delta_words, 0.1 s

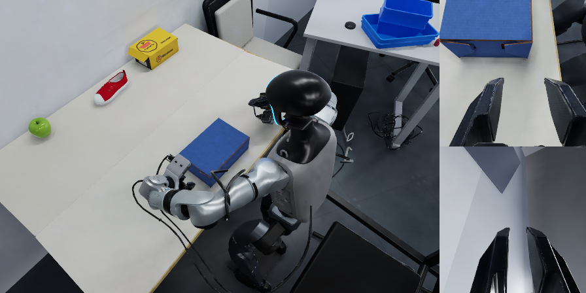R 121 794 773, -74 -36 -57, 67 -49 -55, 16. L -96 823 469, 46 72 52, 77 -4 -63, 39. Camera 958, 0 81 59, 100 0 0

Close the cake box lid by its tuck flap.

R right 0 open 1 L left 2 up 6 away 5 tipaway 2 tipleft 1 open 1
